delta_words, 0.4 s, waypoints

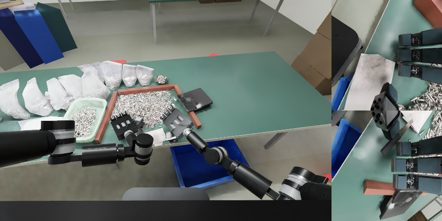R 53 766 481, 36 92 18, 1 18 -98, 10, tips -111 -72 125, -93 -90 114, -64 -102 117, -43 -122 111. L -177 779 473, 20 97 -14, -92 23 32, 30, tips -111 68 130, -100 102 128, -76 120 125, -53 139 120. Base. Camera 808, 0 77 63, 100 0 0

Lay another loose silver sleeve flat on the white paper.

R tipaway 0 close 1t499500500i500500500m500500500r500500500 L right 13 up 19 away 11 tipaway 0 close 1t500500500i500500500m500500500r500500500
